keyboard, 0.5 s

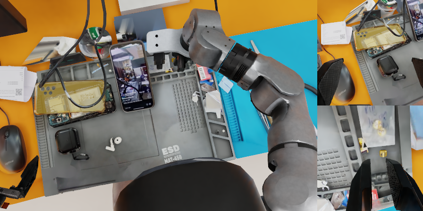R 44 665 230, -22 98 -3, -2 2 100, 17. L -261 525 3, 17 59 79, 98 -4 -18, 82. Camera 698, 0 98 18, 100 0 0

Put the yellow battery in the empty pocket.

R> f1 w2
